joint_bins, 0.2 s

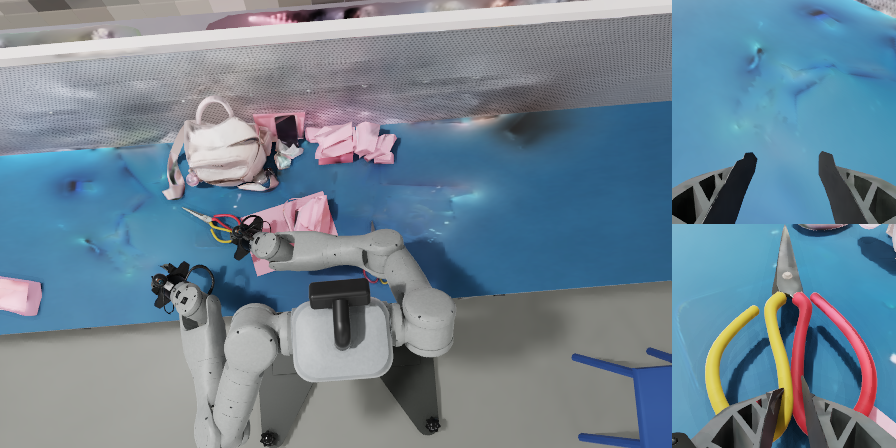R joints -46 -99 -4 -70 62 27 -29, 340 333 31, 40 64 -65, 85 -53 1, 15. L joints 148 -69 -126 -133 -68 20 49, 208 543 130, 46 66 -59, 82 -58 0, 42. Camera -6 -7 1615, 21 0 -98, -8 -100 -2

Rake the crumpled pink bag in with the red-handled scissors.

123 126 128 137 122 123 134 0 128 128 128 128 128 128 128 126
